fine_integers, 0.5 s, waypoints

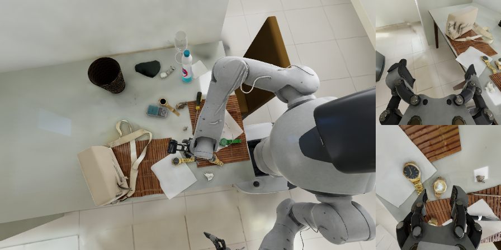R 467 -90 59, 36 -10 -93, -27 -96 0, 56. L 456 339 248, 93 -26 -27, -27 -96 -1, 121. Camera 459 14 1021, -2 -24 -97, -99 13 -1
46712,-8995,5917,30095,-4170,5783,5639,45632,33900,24801,23658,-3428,17902,12060

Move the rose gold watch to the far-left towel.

46671,-9003,2126,29833,-4803,5815,5702,45632,33900,24801,23658,-3428,17902,12060
